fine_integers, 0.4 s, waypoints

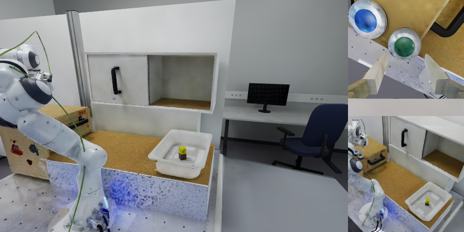R 150 444 309, -1 1 -100, 53 -85 -1, 60. Camera -616 -633 561, 92 28 -29, 29 -96 0
15036,44449,30892,-30102,-8658,110,6040

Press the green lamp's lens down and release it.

16131,42900,33492,-30272,-8552,83,7957
